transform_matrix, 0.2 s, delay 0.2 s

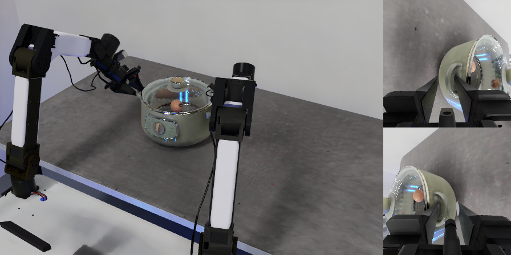R 502 -52 115, 45 55 -70, 5 -80 -60, 33. L 474 248 113, 47 -47 -75, 8 -82 56, 33. Camera -586 -576 842, 72 42 -55, 50 -86 0
right matrix: 0.891 0.046 0.451 0.502 -0.237 -0.801 0.550 -0.052 0.387 -0.597 -0.703 0.115; gripper: 0.033
left matrix: 0.878 0.077 0.472 0.474 0.323 -0.824 -0.466 0.248 0.353 0.562 -0.748 0.113; gripper: 0.033

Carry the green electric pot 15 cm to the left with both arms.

right matrix: 0.891 0.057 0.450 0.501 -0.229 -0.799 0.556 -0.051 0.391 -0.598 -0.699 0.116; gripper: 0.000
left matrix: 0.875 0.077 0.477 0.476 0.325 -0.824 -0.464 0.248 0.358 0.561 -0.746 0.115; gripper: 0.000
